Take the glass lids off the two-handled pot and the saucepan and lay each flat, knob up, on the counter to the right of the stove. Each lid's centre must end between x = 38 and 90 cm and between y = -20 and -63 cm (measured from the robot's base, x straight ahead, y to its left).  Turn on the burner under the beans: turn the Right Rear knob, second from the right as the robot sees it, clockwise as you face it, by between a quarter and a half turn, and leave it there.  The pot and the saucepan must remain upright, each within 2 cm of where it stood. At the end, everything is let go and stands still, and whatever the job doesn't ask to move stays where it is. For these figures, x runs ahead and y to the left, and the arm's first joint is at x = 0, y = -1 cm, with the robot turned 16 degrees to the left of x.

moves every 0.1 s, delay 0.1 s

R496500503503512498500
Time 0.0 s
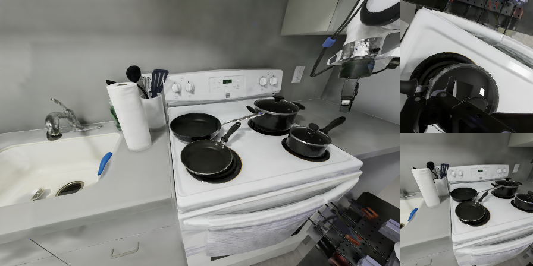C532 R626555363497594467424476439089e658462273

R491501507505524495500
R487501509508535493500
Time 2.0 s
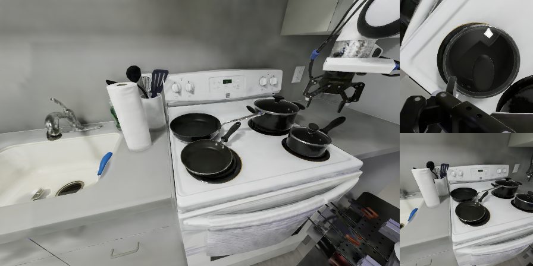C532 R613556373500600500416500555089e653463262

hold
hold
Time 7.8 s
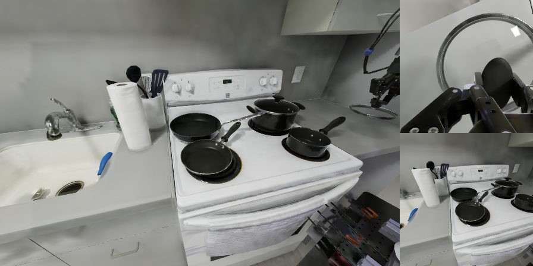C532 R692558394499600500402499518035e658462282

R529561518500494499490
R516564513500496499490
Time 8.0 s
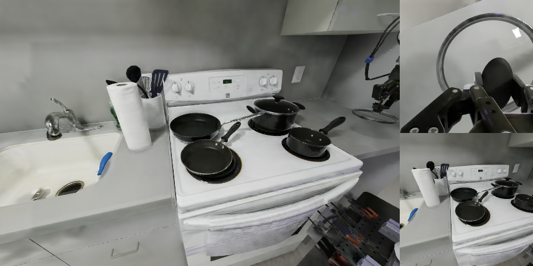C532 R700568397499600500401499514035e658463291

R508559509
R504552505
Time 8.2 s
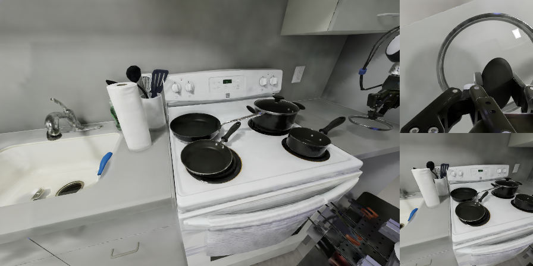C532 R701578398500600498401500512035e657464298

R504542503
R504534502
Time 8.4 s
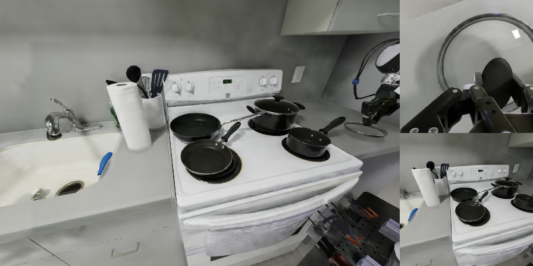C532 R701585398500600498401500512035e656465302

R504525502
R504518502
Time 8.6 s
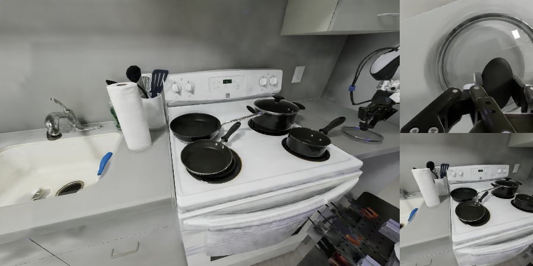C532 R701591399500600498401500512035e656467306

R503510501
R503503501
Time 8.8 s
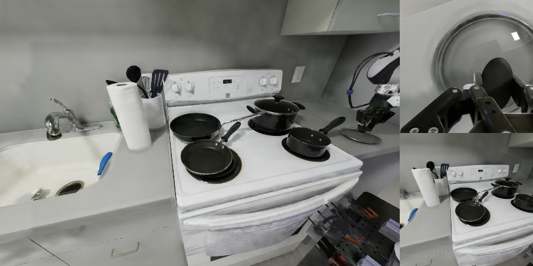C532 R701593399500600498401501512036e656467307

R503503500
R502503500
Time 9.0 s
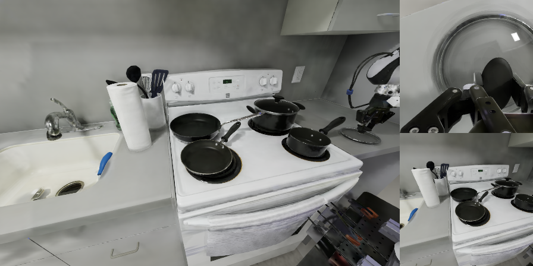C532 R701593399500600498401500512035e656467307

R502503500
R502503500
R502503499
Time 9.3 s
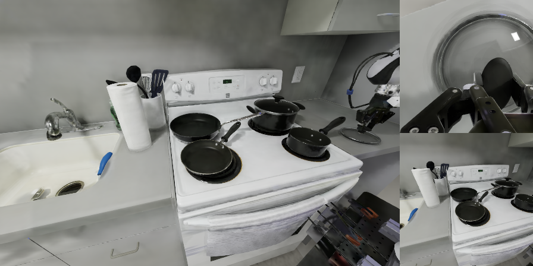C532 R702593399500600499401500512035e656467307

R501503498
R499503497
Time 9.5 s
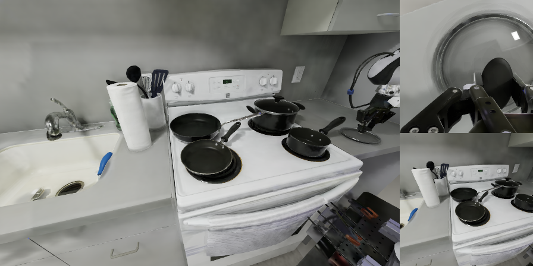C532 R702593400500600500401500512035e656467307

R498503497
R498503497
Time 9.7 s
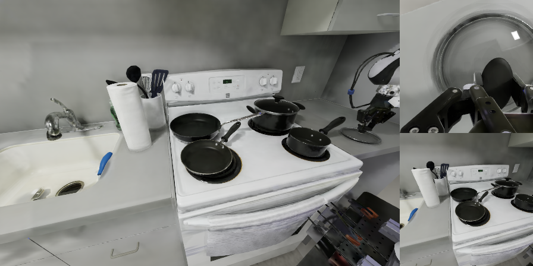C532 R703593400500600501401500512035e656467307

R498503497
R498503497
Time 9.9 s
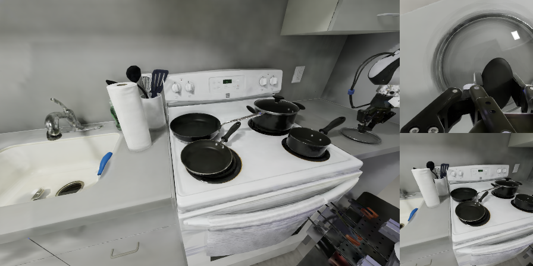C532 R703593400500600501401500512035e656467307

R498503497499500500518
R498503497499500500518
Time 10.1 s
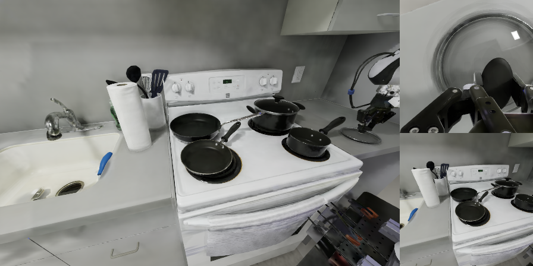C532 R703593400500600501401500512035e656467307

R498503497499500500518
R499501499500500500512
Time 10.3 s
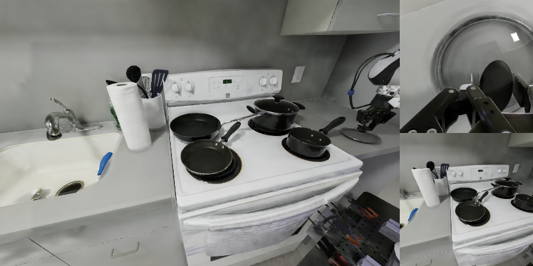C532 R702594398499600500401500512050e656467307

R501497503
R501495504
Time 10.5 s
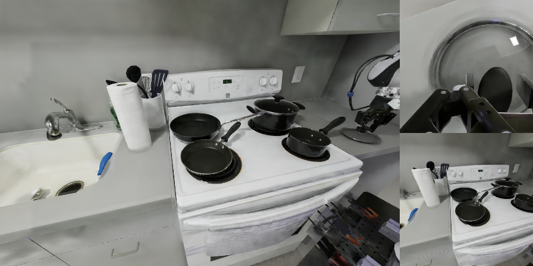C532 R702595398500600500401500512054e656467307

R501495503
R501495503
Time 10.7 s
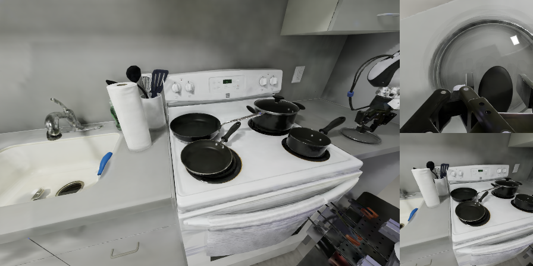C532 R702595398500600500401500512054e656467307

R501495503
R500496502
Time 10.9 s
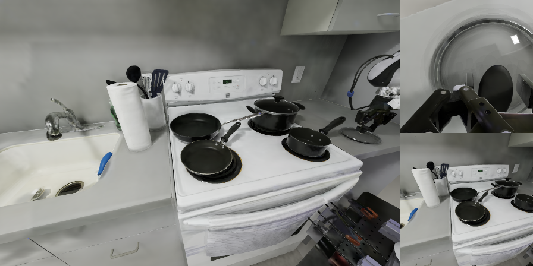C532 R702594399500600500401500512054e656467307

R500497501
R499498499
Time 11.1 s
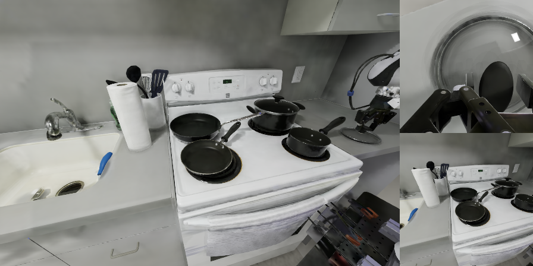C532 R702594399500600501401500512054e656467307

R499485498499500500535
R499471498499500500535
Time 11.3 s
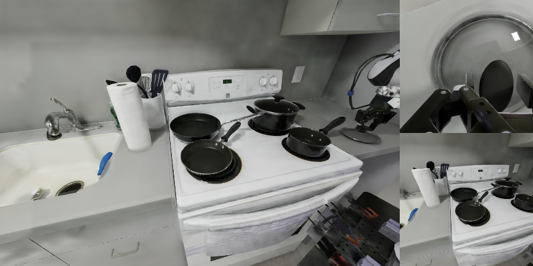C532 R702594399500600501401500512055e656467307

R499449497499499500532
R499432496498497500523
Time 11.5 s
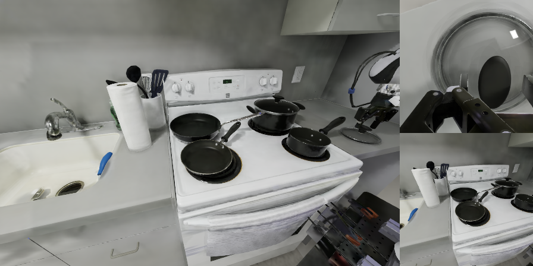C532 R702589400500600501401500510074e656466304

R491419496498494500515
R484413497498492499506
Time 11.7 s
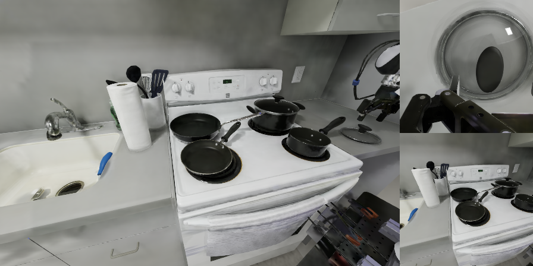C532 R702577401499600501400499507089e657465299

R464421502498490499500
R448431506498488498500
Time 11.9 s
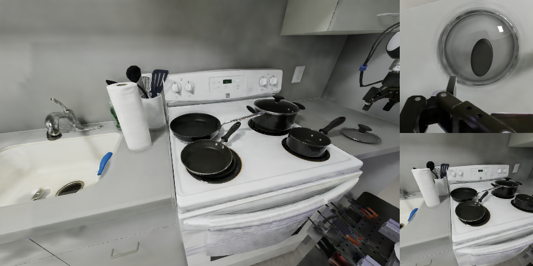C532 R699564401498600502400498501088e657463293

R431453511498488498500
R422470514497488497500
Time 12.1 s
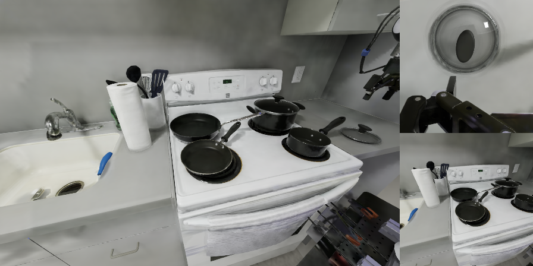C532 R692556403498600503400498496088e657463289

R418485516497488497500
R418492517496488497500
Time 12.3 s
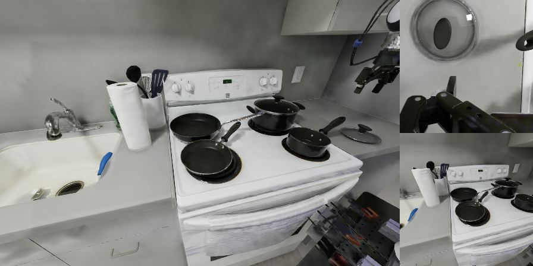C532 R675550406497600503401498486088e655462287

R419494520497488497500
R420495524497489497500
